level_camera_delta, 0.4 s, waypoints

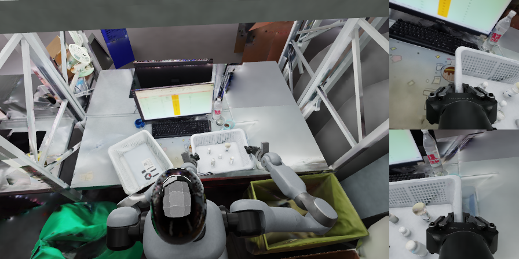R 352 1220 701, -22 68 70, 98 16 14, 22. L -9 1220 645, 11 68 73, 94 -31 14, 20. Camera 1316, 0 82 57, 100 0 0

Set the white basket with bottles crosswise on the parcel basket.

R498489500500500500478 L502488500500500500480
